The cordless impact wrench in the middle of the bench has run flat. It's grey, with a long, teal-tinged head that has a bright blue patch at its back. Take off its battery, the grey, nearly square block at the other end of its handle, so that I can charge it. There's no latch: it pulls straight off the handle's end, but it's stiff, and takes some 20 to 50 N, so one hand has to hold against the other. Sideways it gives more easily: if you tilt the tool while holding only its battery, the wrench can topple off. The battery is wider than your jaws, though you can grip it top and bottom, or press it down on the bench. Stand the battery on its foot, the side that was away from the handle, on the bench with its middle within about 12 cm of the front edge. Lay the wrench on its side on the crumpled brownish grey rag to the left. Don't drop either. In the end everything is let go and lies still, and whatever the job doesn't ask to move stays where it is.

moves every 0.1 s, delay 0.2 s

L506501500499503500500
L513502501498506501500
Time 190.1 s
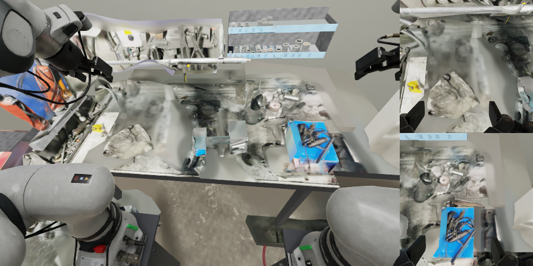C549 R607578356508586550599500485089e573534206 L413581378506587548599501487089e413533227

L525505502495511501500
L531505502493514501500
L535507502493515501500
L534507503494516502500
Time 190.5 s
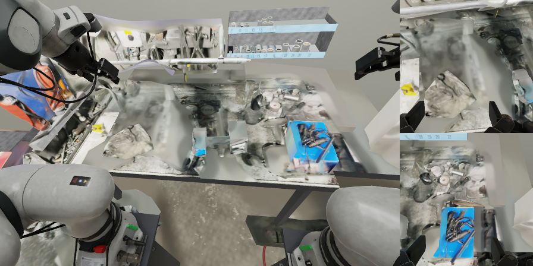C549 R607578356508586550599500485089e573534206 L422583379511590542596502472089e410530230

L522506502496510501500
L522507502495510501500
L526510501495513502500
L526509501495510501500
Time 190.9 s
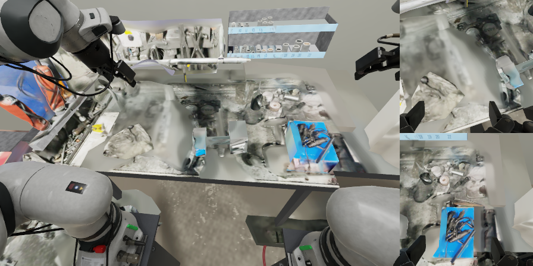C549 R607578356508586550599500485089e573534206 L432586379515593533589502455089e404523239

L523509504496510502500
L525512502496513503500
L525512501496511502500
L524513504496510503500
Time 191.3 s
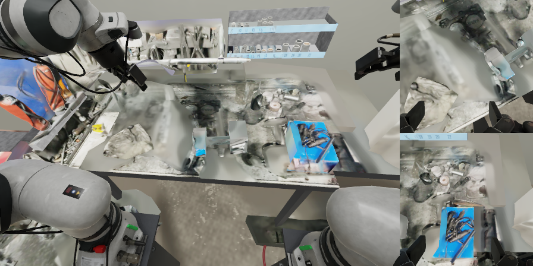C549 R607578356508586550599500485089e573534206 L443591379517596523579501439089e402518247

L524514502496512503500
L524515501496510503500
L523515504497510503500
L523518503497513504500
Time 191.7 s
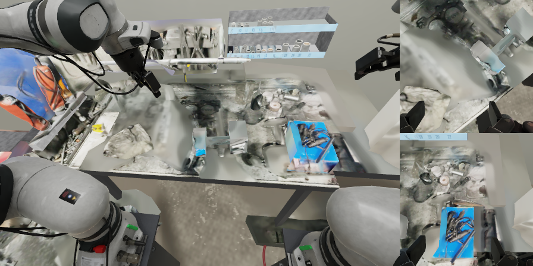C549 R607578356508586550599500485089e573534206 L454597380515598515569501427089e403513258

L525518502497511503500
L524519504497510503500
L522519502498512504500
L524521502497511504500
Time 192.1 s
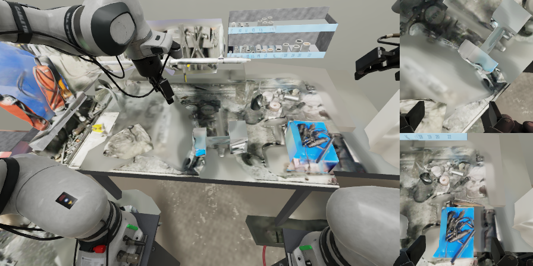C549 R607578356508586550599500485089e573534206 L462605380512599509555501417089e406508269

L524522505498510504500
L522523504498511504500
L523524503498512505500
L523525503498511505500
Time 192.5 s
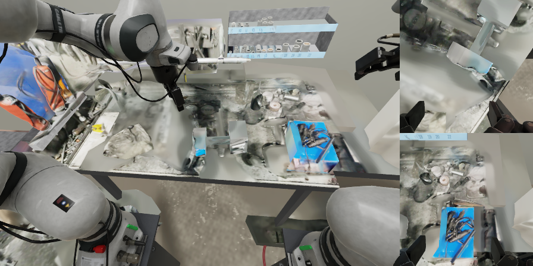C549 R607578356508586550599500485089e573534206 L472614381507600503540500408089e412506280

L522525505499511504500
L523526503499511504500
L514516502500506503500
L514515503500506503500
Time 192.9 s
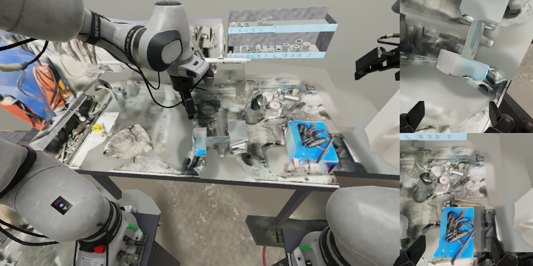C549 R607578356508586550599500485089e573534206 L483626381500600500523500403089e420506293

L515520503500509504500
L523531502499511505500
L517521504499507503500
L511514504500505502500
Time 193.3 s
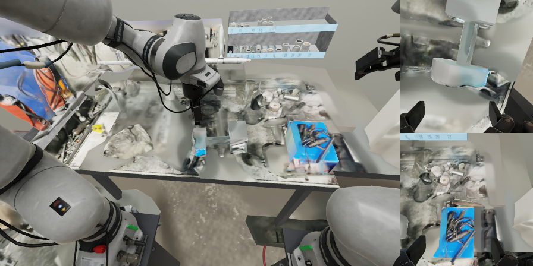C549 R607578356508586550599500485089e573534206 L489634381495600500512500401089e425507299

L509512502500506502500
L513519501500506503500
L512517503500505502500
L507510503500504502500
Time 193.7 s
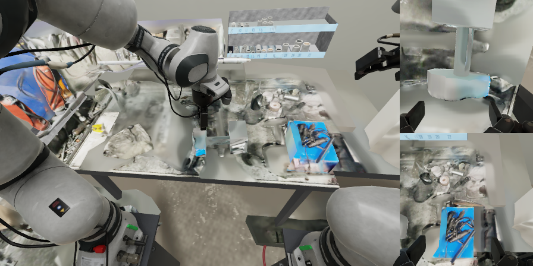C549 R607578356508586550599500485089e573534206 L493641382492600499503500400089e431509307

L504505501
L505505501500502501500
L504506501
L505506501500502501500
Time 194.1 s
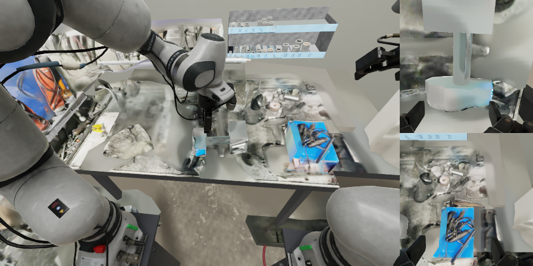C549 R607578356508586550599500485089e573534206 L495644382490600500499500400089e434511311

L505506502501502501500
L506506502501502501500
L505506501500502501500
L503504501
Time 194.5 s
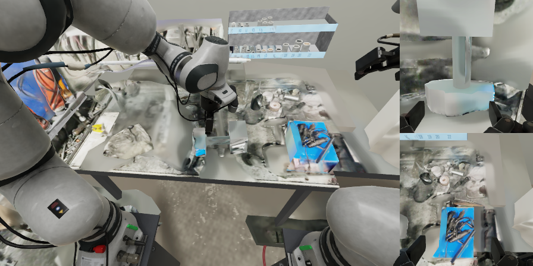C549 R607578356508586550599500485089e573534206 L497646382489599500496500400089e436511313

hold
hold
hold
L500507500
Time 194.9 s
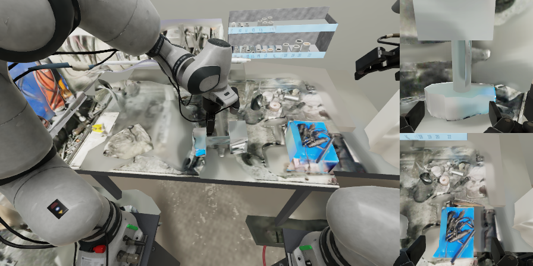C549 R607578356508586550599500485089e573534206 L498647383488599500495500400089e437512314

L500515499
L502528499499500500474
L502534500499499500474
L502536501499499500476
L502534501499500499487
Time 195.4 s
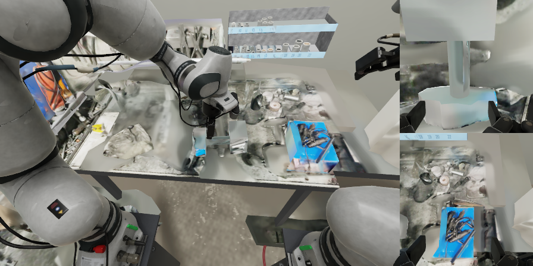C549 R607578356508586550599500485089e573534206 L498657382488599498495498400077e440515319

L502533500
L501531500499499500500
L501518501
L497506502
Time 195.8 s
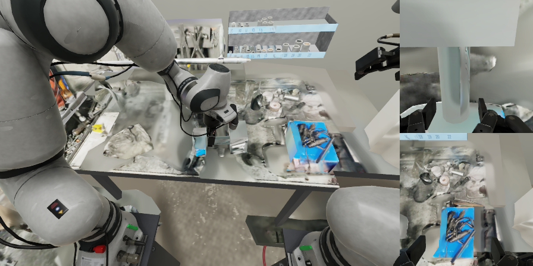C549 R607578356508586550599500485089e573534206 L498671381488599496496496400063e444520326

L492500502
L491502500501500500460
L497502500501501499460
L499501500500500500460
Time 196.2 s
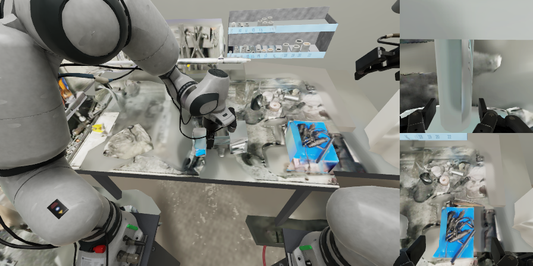C549 R607578356508586550599500485089e573534206 L497673382488599497496496400056e445522328

L499500500500500500460
L499500500500500500460
L499500500500500500460
L499500500500500500460
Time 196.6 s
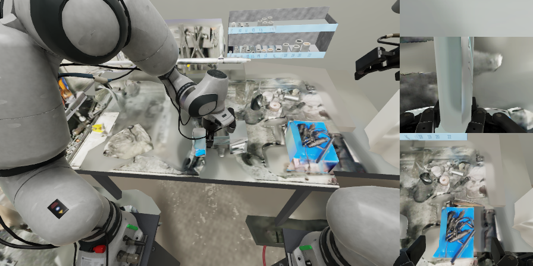C549 R607578356508586550599500485089e573534206 L497673382488599497496496400041e445522328

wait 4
L499497500
L499495500
L499488500
L501482500
L504473501
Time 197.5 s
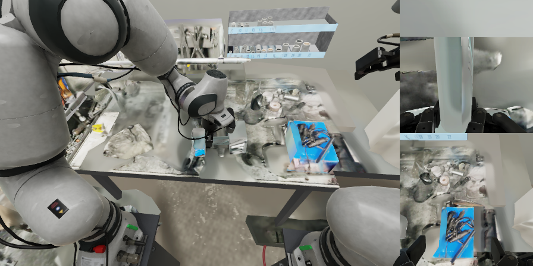C549 R607578356508586550599500485089e573534206 L495673381488599497496496400041e444521327

L506468502
L505477502
L504488503
L505495503
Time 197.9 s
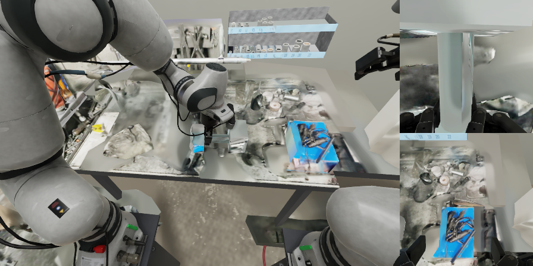C549 R607578356508586550599500485089e573534206 L495665381487599496496496400041e442518324

L506494503
L507491504
L507491504
L504494502
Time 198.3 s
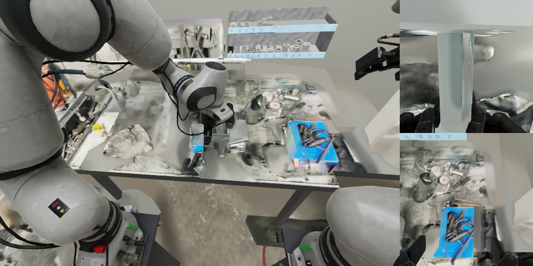C549 R607578356508586550599500485089e573534206 L495665381488599496496496400041e442518323

L501498500
hold
L502499501
L501499501
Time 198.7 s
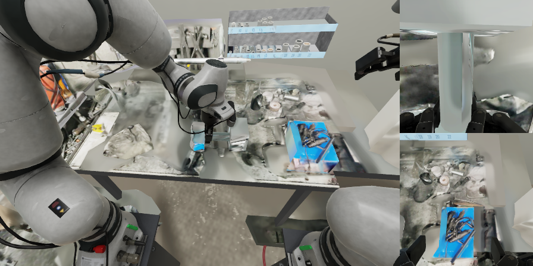C549 R607578356508586550599500485089e573534206 L496664382488599497496496400041e442517323

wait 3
L503498496500495500490
L505496492500490500490
L508494487500486501490
L508493484500483501490
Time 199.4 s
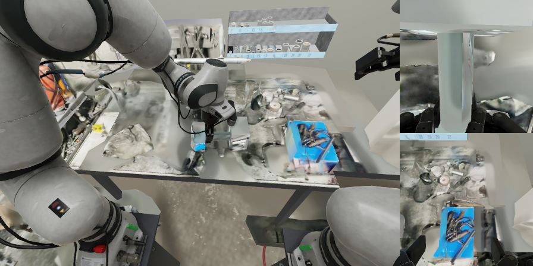C549 R607578356508586550599500485089e573534206 L497663381489599496503496400041e442517322

L509494484500481500490
L508495485501480500490
L507497486501480501490
L508498486500481501490
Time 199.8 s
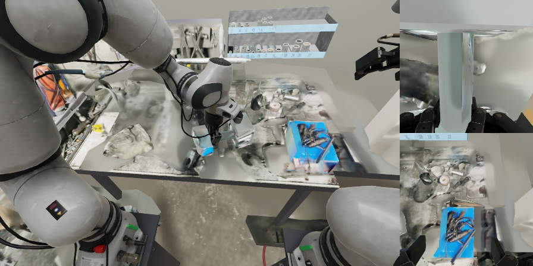C549 R607578356508586550599500485089e573534206 L501661374490599493531496405041e442516319

L507499487500481500490
L506499489501480500490
L505499490501480501490
L507500490500480501490
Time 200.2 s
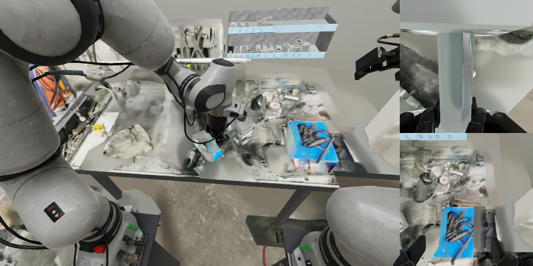C549 R607578356508586550599500485089e573534206 L504660369492599491557497418041e442515317

R498502500499501501472 L506500491500480501490
R496504500498502502472 L505500492501481501490
R494505500498502503474 L504499492501481500490
R494504501498502503485 L505499493501480500490
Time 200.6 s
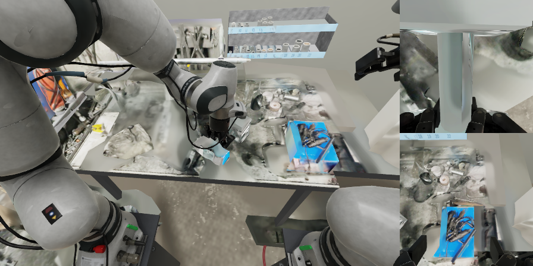C549 R606579355507587549599501483077e573534207 L506660364494599489578498438041e442515315

R490508501496504505495 L504498494500480500490
R486512501494506506500 L503498495500480501490
R479517502492508509500 L504497495500481501490
R476520501491510511500 L503497494500481501490
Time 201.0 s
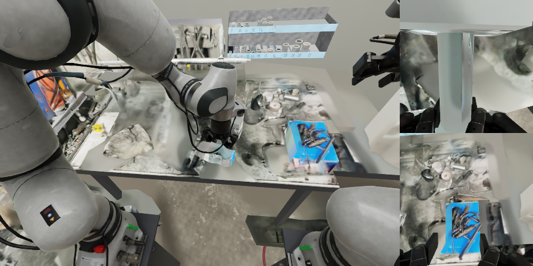C549 R603583355504590544597507477061e573531210 L508659362498599487593498464041e442514314

R474522501490510512500 L503496495498480501490
R474522502490511512500 L502496496497480501490
R473522501489511513500 L501493497495481500490
R473522501489510512500 L502491497493482500490
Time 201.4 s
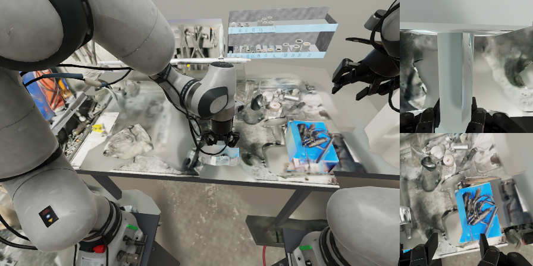C549 R592593355493595531590519460061e574524217 L509658359500599484600498493041e441513312

R474521502490510512500 L502488497490483499490
R474521502491511512500 L502486498489484499490
R474522501490511512500 L502483499487486497490
R474522501490511512500 L501481498486487497490
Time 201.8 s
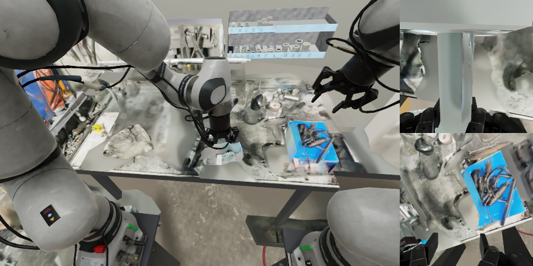C549 R581602355479596518578527443061e577517226 L510654358508596473598497518041e440513313

R474522502490510512500 L501479498485487496490
R474521503491510512500 L501479499485488495490
R474522503490511513500 L502480498484488494490
R474523503490511513500 L501480498484488494490
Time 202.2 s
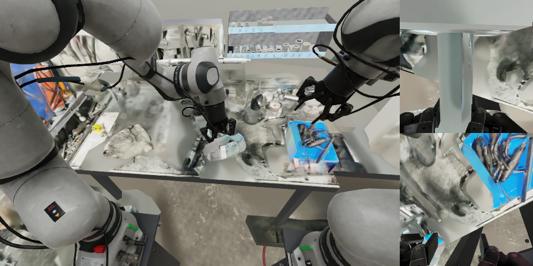C549 R570612355464593508562530427061e579512236 L511646357520588456593497537041e437512314

R474523503490511512500 L501482499484488493490
R474523503491511512500 L502483499484489492490
R473523502491511512500 L502485499485489491490
R475523502491511513500 L502486499486488491490
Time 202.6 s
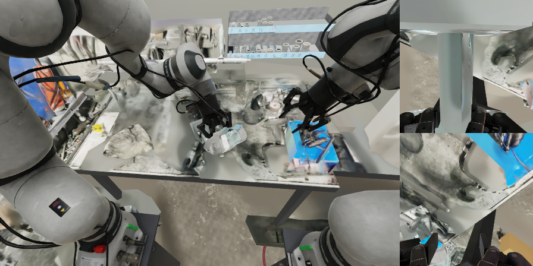C549 R559621356449586502543527414061e582508249 L511638356538573444585497553041e434512316

R474523503490511512500 L502486498486488491490
R474522503491510512500 L501486498485488490490
R474523503491510512500 L501488499486488489490
R474522504491511513500 L501491499486488488490
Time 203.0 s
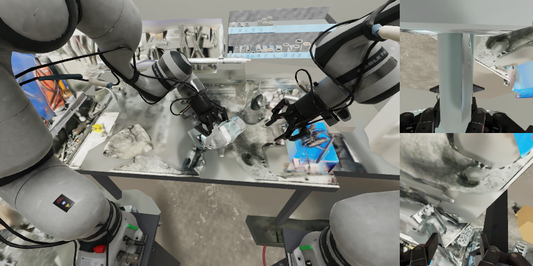C549 R548631356434575499524520405061e583506263 L512633356557556440574497567041e432513319

R485514503495506507500 L500495498491493494490
R487511503496505506500 L501495498492495494490
R486509503494507507500 L502494500492493493490
R484515501494507508500 L501494498491492491490
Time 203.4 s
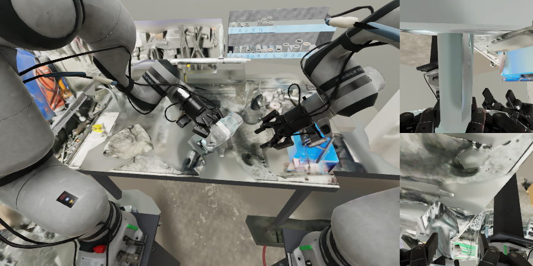C549 R541638357425566500510512401061e582506277 L512631356569542442565497576041e431514323

R492511502497503504500 L497499497494496495490
R492504503498503504500 L500497499494496495490
R492504501498503504500 L502495500492494493490
R492508500497503504500 L500498499492493492490
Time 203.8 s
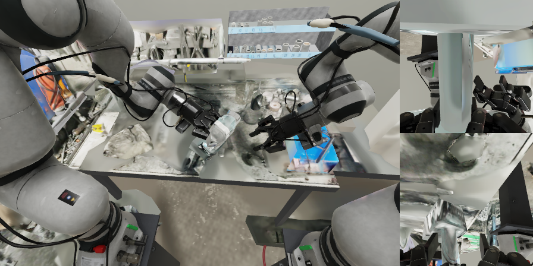C549 R536642357420559502502506400061e581507284 L513630356578531445559497581041e430515325

R493507501498502503500 L499499497493495494490
R494504503498502503500 L501497499492493491490
R494505501498503502500 L501497499490490487490
R494506501498502502500 L498501499490490487490
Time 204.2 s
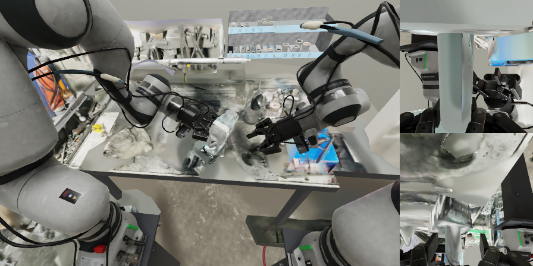C549 R533644357417555503498502400061e580508289 L513630357585519451550497586041e430518329

R494505501499502503500 L498501497491493489490
R497503501 L501495499494497493490
L501494498496499497490
L499497498
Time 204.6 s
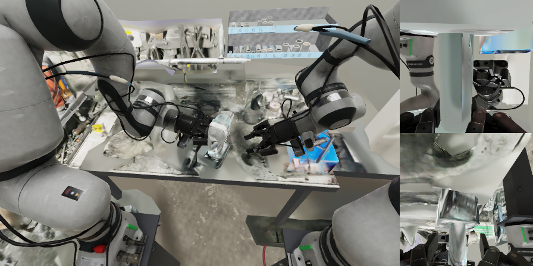C549 R531646357415553504495500400061e580509292 L513631357592502460540498592041e430521335

L499496498497500499490
L499496497497500499490
L499496497497500499490
L499498498
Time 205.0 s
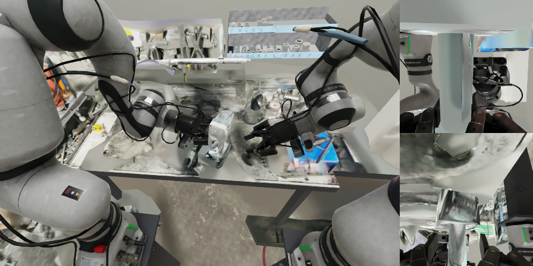C549 R531646357415553504495500400061e579509292 L513630357592502460540498592041e430522335

hold
hold
hold
hold
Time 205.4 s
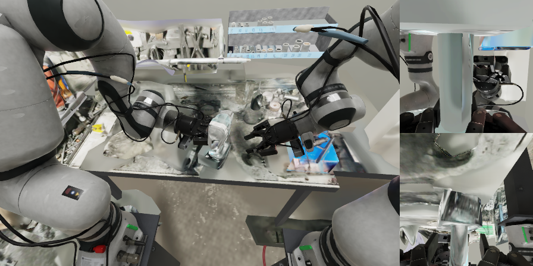C549 R531646357415553504495500400061e579509292 L513630356592501460540500592041e430522336

hold
R492502500 L500503500499500499490
R485505501 L500507500499499498490
R472509502 L501510500499498497490
R467513504 L501510501499498497490
R477510504 L501505500
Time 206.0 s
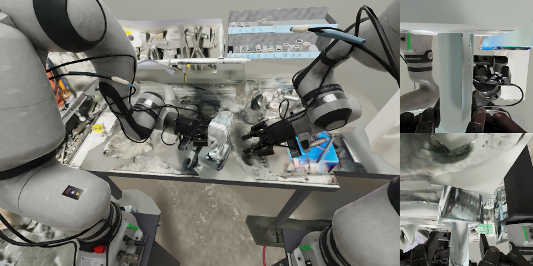C549 R526647357415552504495500400061e578509294 L513632356592499462538500592041e430523338

R479510504 L501505500499499498490
R474510504 L501507500499498498490
R477510502 L501506499
R481511502 L500504499
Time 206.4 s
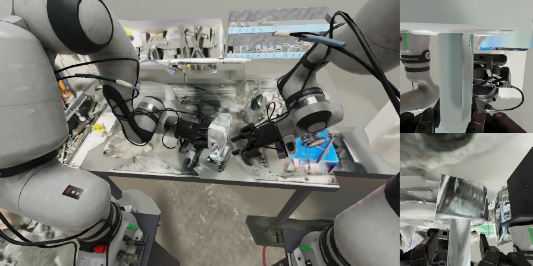C549 R515650358415552504495500400061e574511298 L513634357593495464536501593041e431526341

R485508504 L501504499
R479511501 L501504499
R479513501 L500504499
R489507502 L500504499
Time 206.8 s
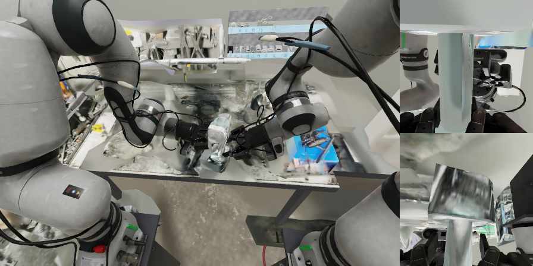C549 R507654358415552504496500400061e570513302 L513634357593494465535501594041e431527342

R497505501 L500504499
R501506500 L500504499
R500508500 L500504499
R500507501 L500504499
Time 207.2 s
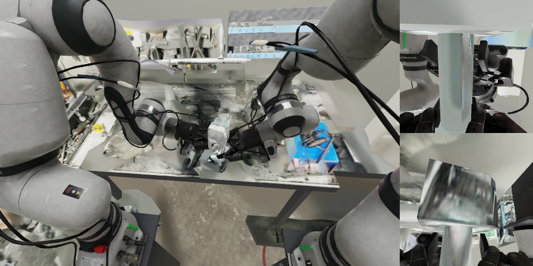C549 R505656358415553504495500400061e568514304 L513634357593494464536501593041e431527342

R499506502 L500501499
R499505501 L500497499
R500505500 L500497499
R500507500 L499494499
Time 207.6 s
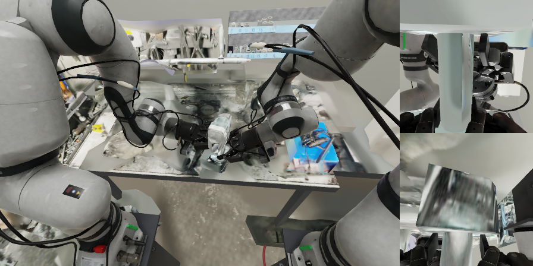C549 R505657359415552504495500400061e568515306 L513634356593495464536500593041e430527341

R500508500 L499491500499500500490
R501508500 L499491500
R502508499 L499489499498500500490
R502508499 L500487499497500500490
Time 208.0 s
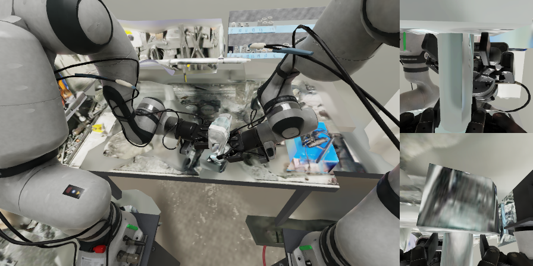C549 R504657359414551504495500400061e568515306 L513634356593497464536501593041e430525340

R502508499 L500486499497500501490
R503509499 L500485499497500500490
R503508499 L500487500
R503508500 L499488500498500497490
